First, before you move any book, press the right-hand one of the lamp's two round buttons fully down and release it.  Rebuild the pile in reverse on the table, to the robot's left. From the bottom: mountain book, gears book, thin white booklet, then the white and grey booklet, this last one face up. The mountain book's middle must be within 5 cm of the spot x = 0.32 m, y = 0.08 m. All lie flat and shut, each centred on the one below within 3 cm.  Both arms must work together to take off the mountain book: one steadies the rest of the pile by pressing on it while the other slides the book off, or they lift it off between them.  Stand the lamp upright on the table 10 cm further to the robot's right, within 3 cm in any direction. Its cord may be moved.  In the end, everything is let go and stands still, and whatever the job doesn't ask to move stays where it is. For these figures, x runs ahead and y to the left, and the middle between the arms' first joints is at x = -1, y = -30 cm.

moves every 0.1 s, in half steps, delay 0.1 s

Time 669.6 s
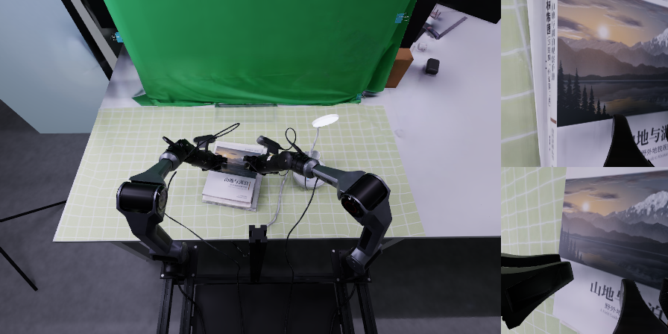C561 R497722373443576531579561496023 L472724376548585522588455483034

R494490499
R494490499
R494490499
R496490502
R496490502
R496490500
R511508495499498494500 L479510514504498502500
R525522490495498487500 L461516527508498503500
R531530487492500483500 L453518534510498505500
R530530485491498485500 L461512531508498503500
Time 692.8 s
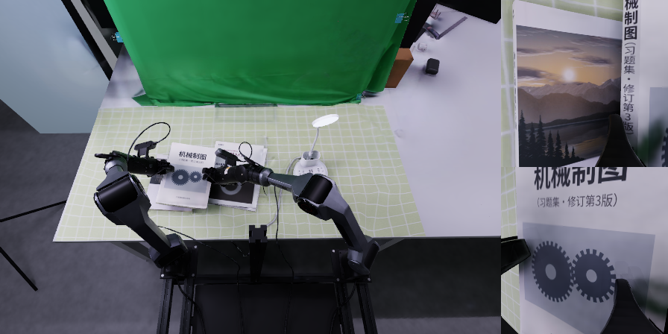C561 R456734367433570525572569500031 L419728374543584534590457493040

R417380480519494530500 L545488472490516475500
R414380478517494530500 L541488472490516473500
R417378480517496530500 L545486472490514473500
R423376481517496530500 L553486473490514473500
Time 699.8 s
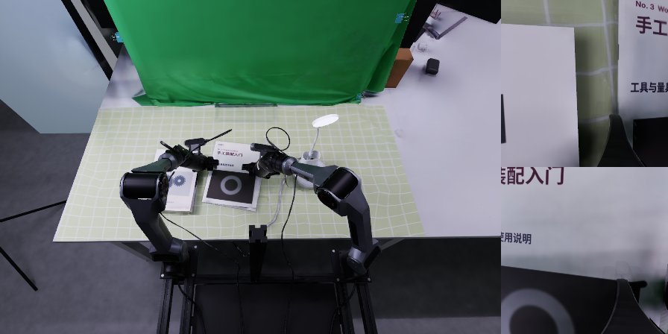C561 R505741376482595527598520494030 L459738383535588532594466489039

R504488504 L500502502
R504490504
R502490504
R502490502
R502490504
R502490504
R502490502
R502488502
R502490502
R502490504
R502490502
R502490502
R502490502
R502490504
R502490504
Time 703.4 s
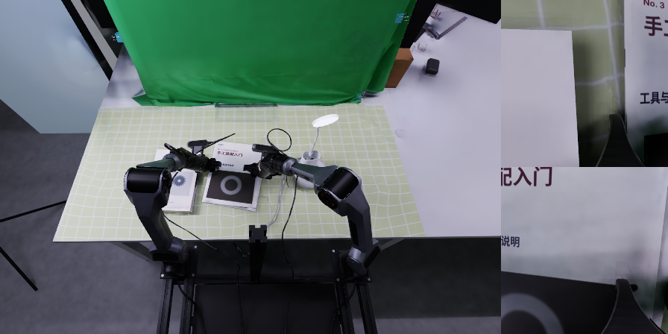C561 R507743376483595528598519493030 L462742384535587534594468486039

R441488505506496517500 L545516450481508488500
R431482506508496521500 L551514444477510486500
R433478506510496521500 L549510450481510486500
R435476508510496521500 L548504454483510486500
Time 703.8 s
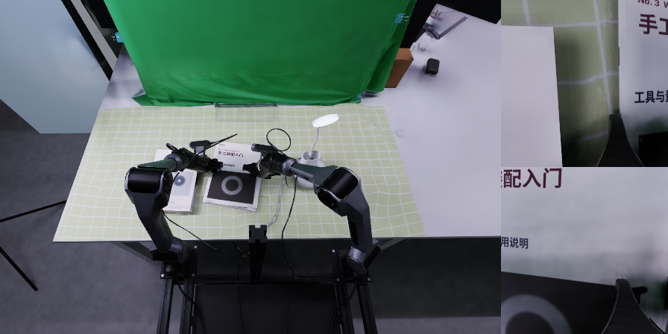C561 R506743376483594528598520493030 L462742384535587533594467487039

R434460514515496534500 L540488460488508501500
R436446522520496546500 L533472465490504517500
R441418525523498556500 L535434473496502526500
R445392527527498559500 L538404481499500528500
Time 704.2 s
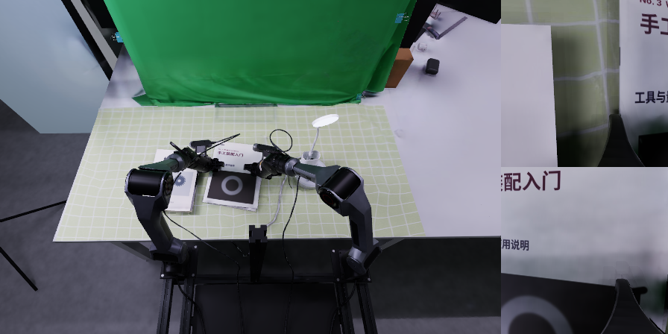C561 R506742376474592529595529493031 L463738383527590534596476488039

R443396529526498549500 L534426481498502518500
R439412529525498536500 L528460478495500508500
R437428524522498526500 L526490476492502499500
R440436523522500522500 L530500477492502495500
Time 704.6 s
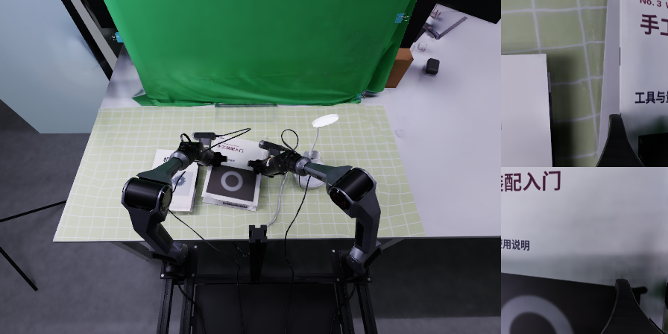C561 R506737377464588530591540493031 L463729384517592536598486488039

R442436523522500522500 L532500479492504495500
R441436525522500522500 L532498481494504495500
R440436523520498522500 L532498481494504495500
R440436523520498522500 L532498481494504495500
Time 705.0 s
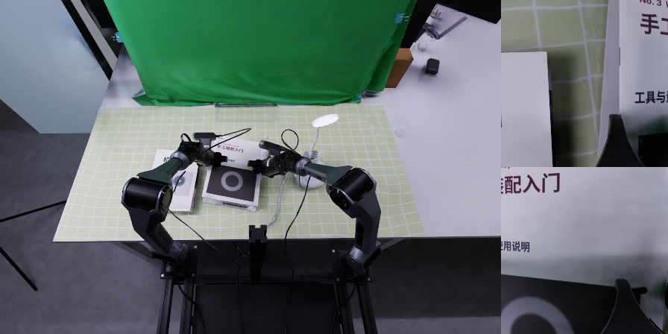C561 R506737377464588531591540493031 L463729384517592536598486489039

R440436523520498522500 L532498481494504495500
R422434519522498524500 L514494477494504495500
R406430517522496526500 L498488474494502495500
R378422513521496530500 L475484470492502497500
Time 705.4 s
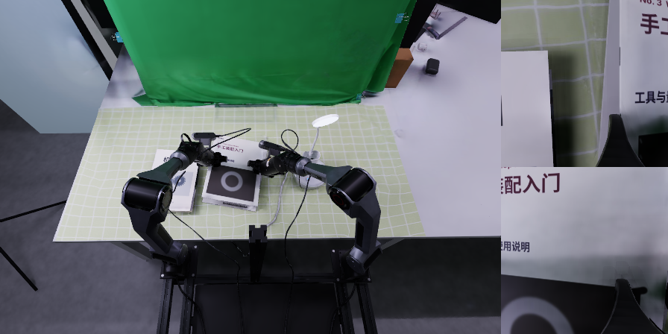C561 R505736376463588531591541493031 L462728383517592535598487489039

R361420509521494530500 L459486464490500499500
R369424508519494530500 L467492463490500497500
R367422502517494530500 L470492459488500497500
R362418497517494530500 L468490457488502495500
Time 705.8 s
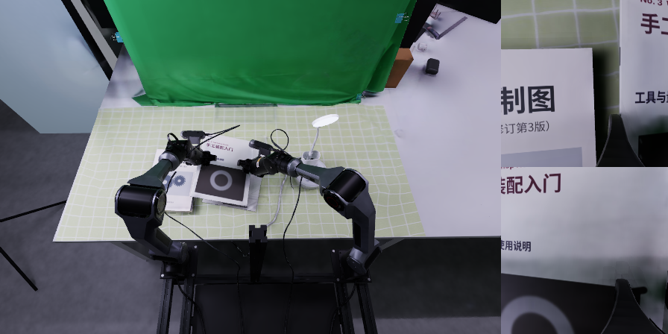C561 R494734376459586532590544495031 L451724382513592536599490490039

R379420501517494530500 L485494462489502493500
R376418497517494530500 L484494460489502493500
R396422500517494530500 L503502462487502491500
R380416495517494532500 L490498461487502493500
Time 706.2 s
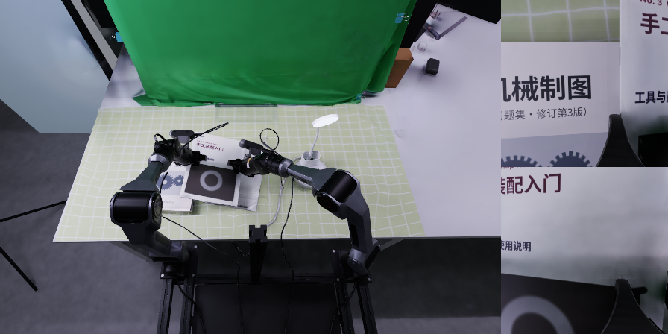C561 R486732375458585532589546496031 L443722381511592537599492491039

R366412490517492534500 L480494458487502491500
R378414493517492532500 L492496461487502491500
R375410488517492534500 L490494461487504491500
R365410487515492534500 L481494462487504491500
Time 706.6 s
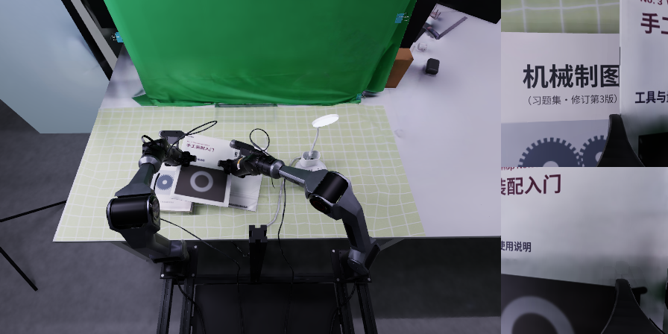C561 R477731374456584531588548497031 L434720379509593536599493493039

R379412489515492534500 L493496465487504489500
R371412484515492534500 L487498465489504489500
R373414484515492534500 L489498465489504489500
R357414479515492536500 L473498463489504491500
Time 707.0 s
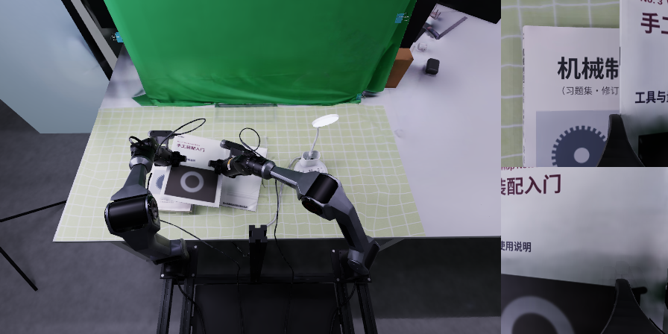C561 R466729373454583531587549498031 L424717377507593536600495494039

R379418481515492534500 L495502465487506489500
R376420476513492535500 L491504465487506489500
R378420475513490533500 L493506467487504487500
R368420472511490533500 L481508466489504487500
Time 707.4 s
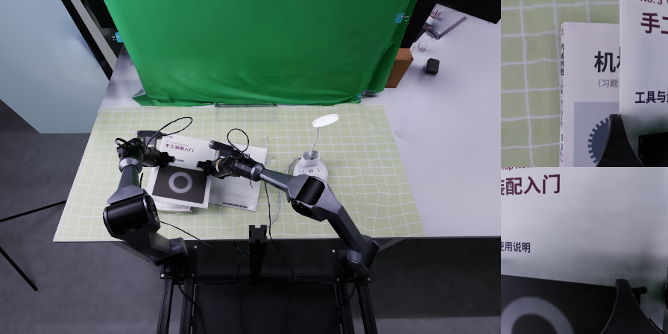C561 R456729372451582530586552499031 L414715375503593537600499495039

R364424467511490531500 L477514466487504485500
R379426467509490531500 L491518469488506483500
R397426466509490529500 L509522471486506481500
R420452471510492527500 L528542475486508473500
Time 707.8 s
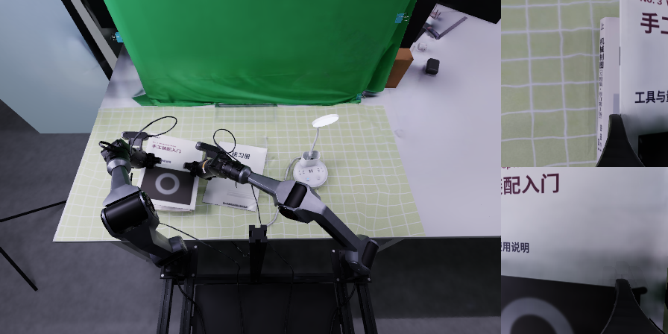C561 R445730371449581529585553500031 L403714374501593537600501495039

R436476474508492525500 L538564475485508466500
R442478477508494525500 L544572478486508459500
R444472479508494523500 L546572478486506453500
R446462479508494523500 L544568480489506449500
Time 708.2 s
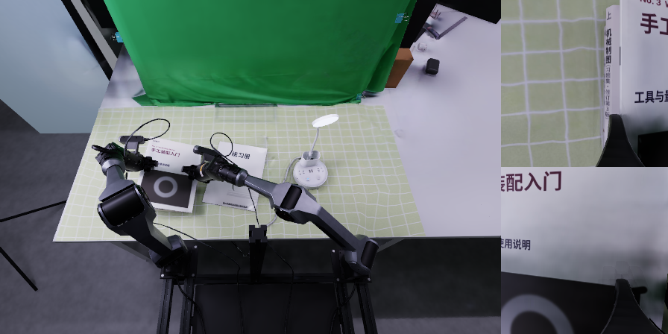C561 R444735369450582528585552500031 L402721373509593536600492495039

R446456479508494523500 L546562480491508447500
R448458477508494523500 L552558481491508447500
R448462477506494523500 L556552481491510447500
R448464477506492521500 L560538481490510453500
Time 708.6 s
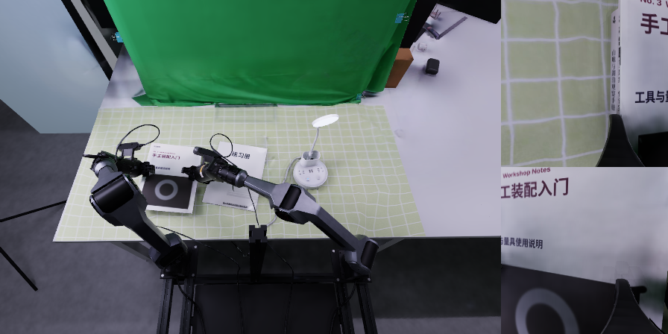C561 R444735369450582529586552500031 L400732373526590535596474495039

R450466477506492521500 L562528482492510457500
R463472487505494514500 L543512486495508471500
R476480496505496511500 L529504491498504482500
R476480498505496509500 L527502490497504486500
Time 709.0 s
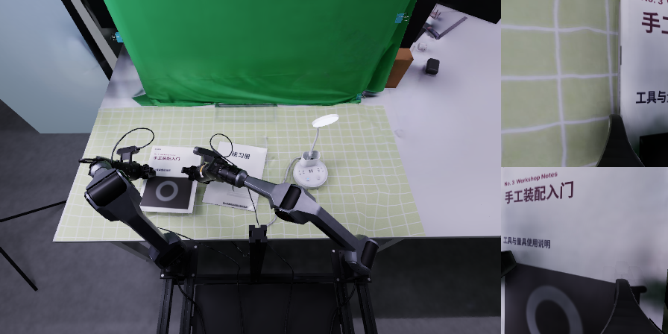C561 R444735369450582529586552500031 L400735373533588535594467495039

R484486503503496506500 L517502494497502492500
R491490507502498504500 L507502495499500494500
R495492510502498502500 L500502498500498496500
R497496508502498500500 L496500500500498498500
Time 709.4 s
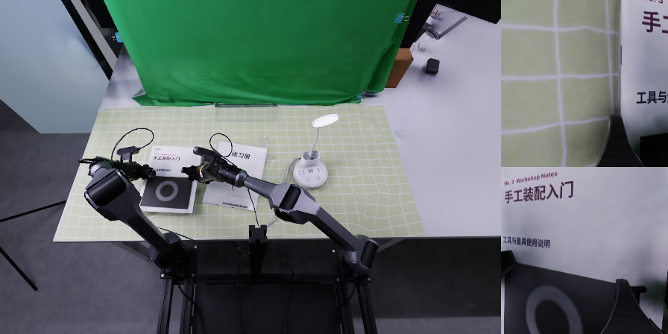C561 R444735370451582528586551501031 L400735373533588535594466495039

R495496508 L496500500
R499494506 L492496499
R506496503 L488492499
R512498501 L486490499
